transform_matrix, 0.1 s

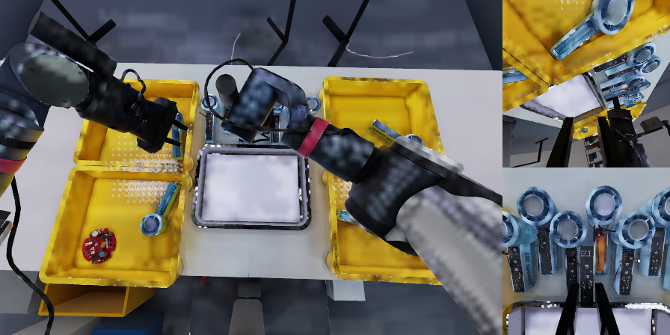R 432 -4 76, 34 1 -94, 1 -100 -1, 19. L 350 175 168, 4 -46 -89, 90 -37 23, 29. Camera 137 -11 622, 28 1 -96, 3 -100 0
right matrix: 0.939 0.012 0.343 0.432 0.008 -1.000 0.012 -0.004 0.343 -0.009 -0.939 0.076; gripper: 0.019
left matrix: 0.433 0.900 0.043 0.350 0.810 -0.368 -0.457 0.175 -0.396 0.233 -0.889 0.168; gripper: 0.029

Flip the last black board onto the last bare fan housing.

right matrix: 0.940 0.013 0.342 0.432 0.010 -1.000 0.011 -0.004 0.342 -0.007 -0.940 0.076; gripper: 0.000
left matrix: 0.729 0.681 0.077 0.353 0.669 -0.683 -0.294 0.199 -0.147 0.266 -0.953 0.157
